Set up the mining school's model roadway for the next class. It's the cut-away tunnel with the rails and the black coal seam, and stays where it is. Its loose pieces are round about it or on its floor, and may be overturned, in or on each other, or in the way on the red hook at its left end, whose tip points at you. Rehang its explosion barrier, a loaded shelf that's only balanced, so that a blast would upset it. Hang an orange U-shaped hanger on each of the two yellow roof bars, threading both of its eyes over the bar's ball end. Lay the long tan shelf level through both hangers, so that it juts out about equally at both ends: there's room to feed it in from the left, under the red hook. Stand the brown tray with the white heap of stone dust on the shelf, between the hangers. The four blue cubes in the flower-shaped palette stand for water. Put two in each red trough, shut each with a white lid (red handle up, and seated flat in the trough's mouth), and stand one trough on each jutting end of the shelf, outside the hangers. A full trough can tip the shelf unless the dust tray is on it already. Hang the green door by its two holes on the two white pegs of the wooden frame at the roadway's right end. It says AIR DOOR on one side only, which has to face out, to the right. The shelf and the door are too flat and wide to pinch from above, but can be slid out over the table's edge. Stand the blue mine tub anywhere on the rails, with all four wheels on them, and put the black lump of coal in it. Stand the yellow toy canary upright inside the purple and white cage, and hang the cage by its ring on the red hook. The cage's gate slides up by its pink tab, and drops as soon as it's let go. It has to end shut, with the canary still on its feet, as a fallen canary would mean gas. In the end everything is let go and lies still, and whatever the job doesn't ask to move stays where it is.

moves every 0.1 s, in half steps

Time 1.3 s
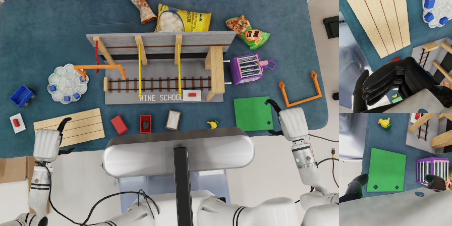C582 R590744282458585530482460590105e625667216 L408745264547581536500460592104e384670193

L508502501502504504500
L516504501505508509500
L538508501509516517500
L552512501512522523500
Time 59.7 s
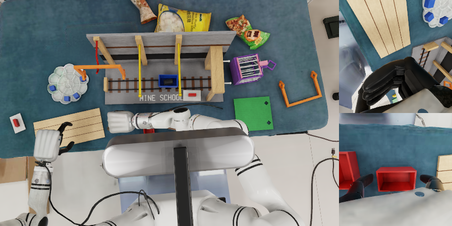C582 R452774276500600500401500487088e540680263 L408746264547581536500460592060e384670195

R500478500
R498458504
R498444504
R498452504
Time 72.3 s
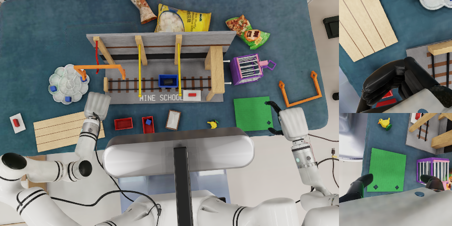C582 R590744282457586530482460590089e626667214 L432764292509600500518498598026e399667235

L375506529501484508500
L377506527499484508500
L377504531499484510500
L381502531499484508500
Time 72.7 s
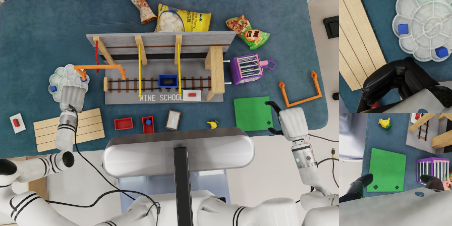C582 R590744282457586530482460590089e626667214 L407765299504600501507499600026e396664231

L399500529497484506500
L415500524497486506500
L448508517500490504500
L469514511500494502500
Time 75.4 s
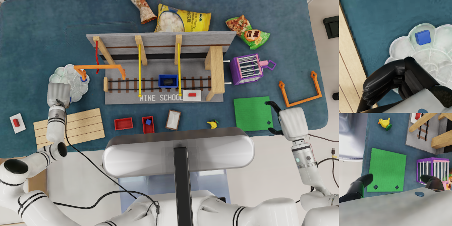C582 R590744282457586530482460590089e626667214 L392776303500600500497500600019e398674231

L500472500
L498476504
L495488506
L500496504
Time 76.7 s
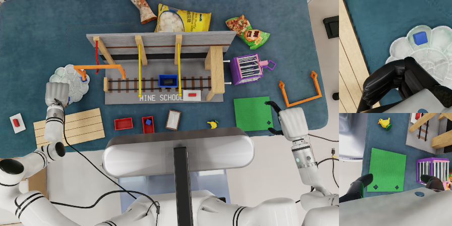C582 R590744282457586530482460590089e626667214 L392772303500600499497501600019e397670231

L500476500
L508468497500504500490
L519468494500508502490
L548476482502516502490
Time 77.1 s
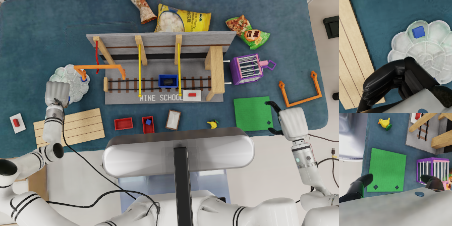C582 R590744282457586530482460590089e626667214 L395767302499600500502500600019e396665231

L571482472502520502490
L596488461500524502490
L608486458500528502490
L616484458500530500490
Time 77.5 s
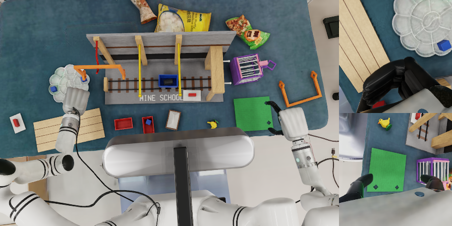C582 R590744282457586530482460590089e626667214 L415763294497600500520500598019e396663232

L614486460500530498490
L618488461500532498490
L620492459498534498490
L622494459496534496490
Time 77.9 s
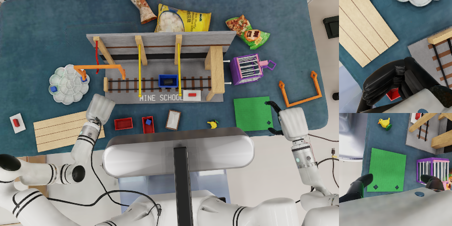C582 R590744282457586530482460590089e626667214 L439761287497600501542500591019e399663235

L620496459498536496490
L622504457498536498490
L621510455496536498490
L612512456496534496490
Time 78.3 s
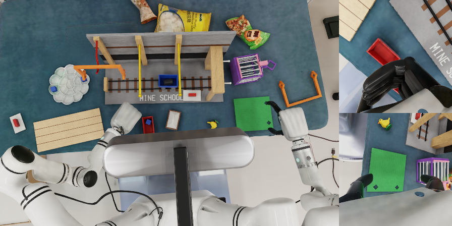C582 R590744282457586530482460590089e626667214 L462761279499600501563500577019e405667240

L598516457496532498490
L580518461496528500490
L563518468498524500490
L534522481498518498490
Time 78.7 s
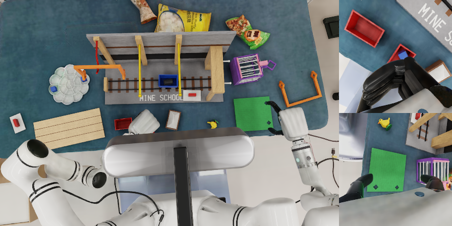C582 R590744282457586530482460590089e626667214 L477764273500600500576500564019e410671244

L513524491500512498490
L498530498
L501536494
L501530492
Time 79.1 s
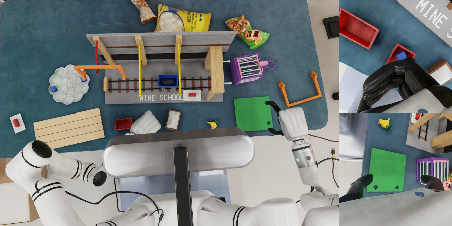C582 R590744282457586530482460590089e626667214 L477769273500600501579500562019e411674244

L501522492
L501512494
L501506494
L503504494
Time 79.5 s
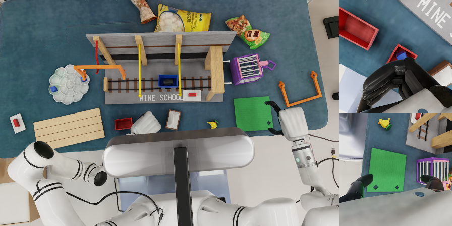C582 R590744282457586530482460590089e626667214 L477771273500600501579500562019e411676243

L503504494
L501504494
L500502496
hold
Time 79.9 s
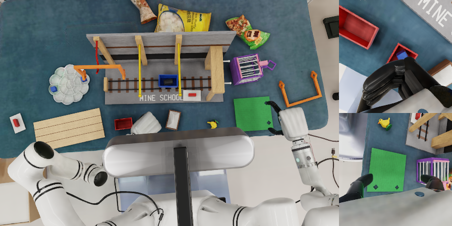C582 R590744282457586530482460590089e626667214 L477771273500600500579500561019e411676243

L500502498500500500518
L500502500500500500518
L500500500500500500514
hold
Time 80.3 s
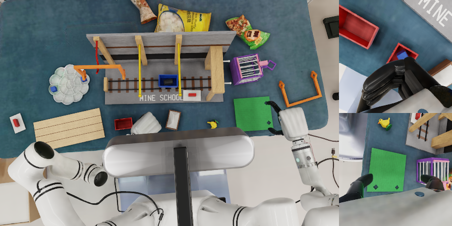C582 R590744282457586530482460590089e626667214 L477771272500600500579500562026e411676243

hold
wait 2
L500488502
L500478502
L497458506
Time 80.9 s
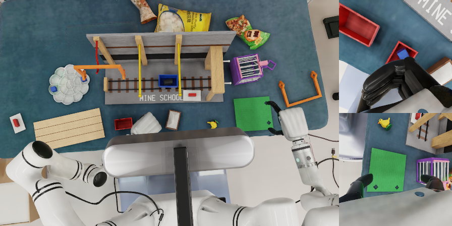C582 R590744282457586530482460590090e626667214 L478768272500600499579500561026e411674244

L497446506
L499452508
L497466506
L498482504
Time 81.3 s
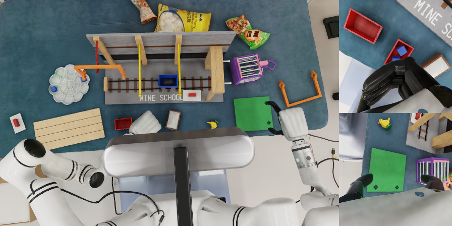C582 R590744282457586530482460590090e626667214 L478761272500600499579500561026e410667244

L497492506
L500496504
L500498504
L500498504
L500498504
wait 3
R488506499498498498500 L488498499500496496500
R474510500 L474496496501492494500
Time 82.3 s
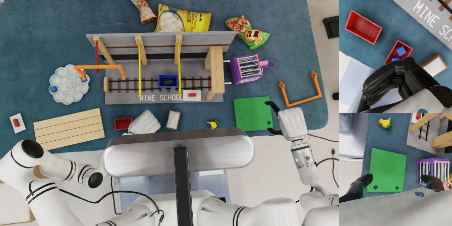C582 R589744282458586529481460590090e626667214 L476759273502600500578498563026e408667243

R446522501492496497495 L442492493503482488500
R424534501488492495495 L423488489504474482500
R401540501486490495492 L399484485506468478500
R392544500486490495493 L387480486506466474500
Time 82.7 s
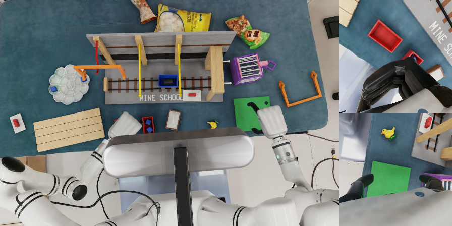C582 R573751282463590520474469591085e624672219 L461756271517598505563485576026e397668231

R384544499484490497491 L379482485506464474500
R385544502484490495494 L381482485508464477500
R385542502484490495493 L383482481508464477500
R385540502484492495494 L385480481508464475500
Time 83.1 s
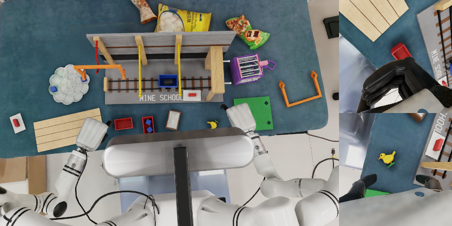C582 R550761283468594509465480592072e618684227 L437751268534592517537470588026e388669215

R389532504484494495492 L385480481506464474500
R393526504485496493495 L385480481506466476500
R405518509487500491494 L395482484506470478500
R411510512489504491500 L407486485506472480500
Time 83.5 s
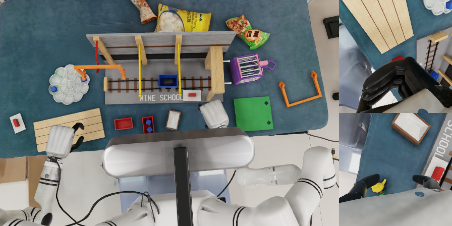C582 R530766285476597499462492592061e605696238 L416747265546584530509462592026e385669204

R436504514493506493500 L435490490505478488500
R455502512494506497500 L459494492503486494500
R483502509 L484498497501494494500
R492500501 L494502497
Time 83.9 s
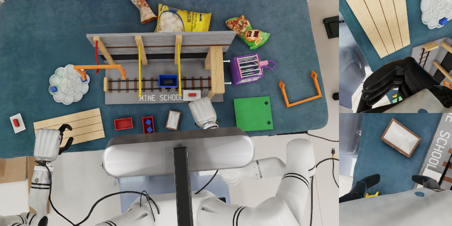C582 R523766287478598497465495593060e595701244 L408745265547581535500460592026e385670201

hold
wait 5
R482498522497508492492
R464496547495516484492
R458494540497514490500
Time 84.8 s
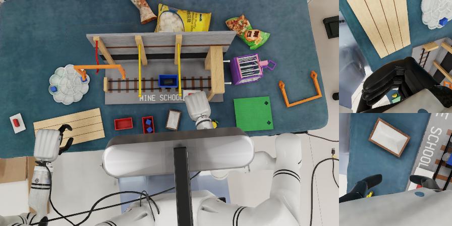C582 R519766293485599497471499596052e586703248 L408746264547581535500460592026e385670200

R480498544497518490494
R497500560499526486494
R502500562501528486493
R511504553501528486495e429488526
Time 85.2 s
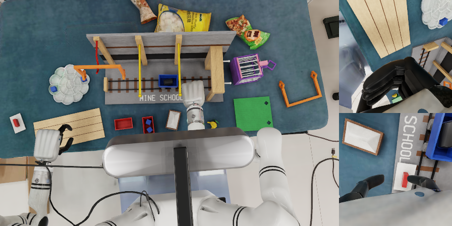C582 R519766304495600498489501599042e572704252 L408746264547581535499460592026e385670200

R519518538503526488495e442490519
R518530526503522490500
R509542509501510494500
R500542502
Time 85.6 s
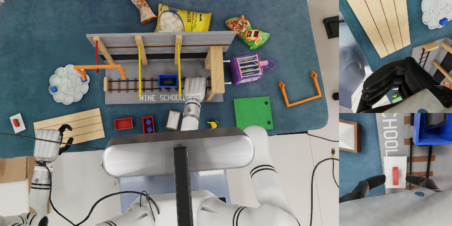C582 R522772309500600500501500600037e563704253 L408746264547581535499460592026e385670200

R498526500e492496503
R500508498e495490508
R500498502500500500465
R502500502500500500465
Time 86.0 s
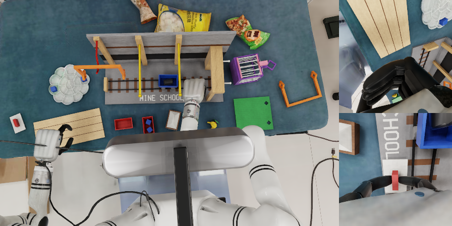C582 R521775309500600500501500600010e562703254 L408746264547581535499460592026e385670200

R502500502500500500495
R502500502500500500494
R500500500500500500494
R500482500
R500466500
R502446502
